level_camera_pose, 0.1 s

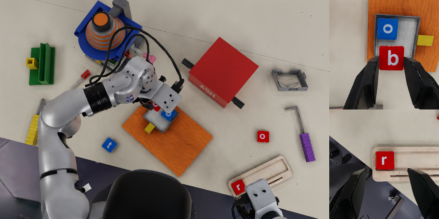R 202 858 -8, -24 82 51, 90 0 43, 52. L -24 839 221, 22 96 -17, -60 0 -80, 29. Camera 911, 0 97 23, 100 0 0
R550714248476582551590500543052 L494710305522596483440500420029

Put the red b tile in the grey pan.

R550714248475582552591501542053 L496711306521596483437500422018
